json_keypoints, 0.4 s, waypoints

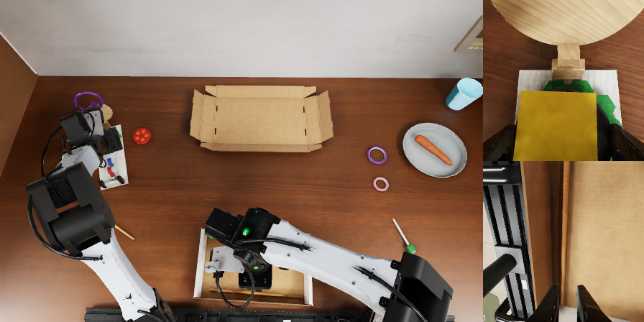R 103 36 112, -25 1 -97, 97 -4 -25, 14. L 503 494 26, 62 19 -76, 29 -96 0, 63. Camera 42 55 868, 42 2 -91, 2 -100 -1
{"right": {"points": [133.3, 35.4, 228.6, 86.4, 36.9, 116.8, 119.2, 35.6, 108.2]}, "left": {"points": [429.0, 471.1, 117.7, 515.4, 454.4, 26.2, 491.1, 533.7, 26.4]}}

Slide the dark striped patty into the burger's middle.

{"right": {"points": [133.2, 35.4, 228.5, 86.7, 36.9, 116.7, 118.8, 35.7, 108.3]}, "left": {"points": [428.6, 470.1, 119.8, 513.9, 455.6, 28.3, 492.1, 529.0, 28.3]}}
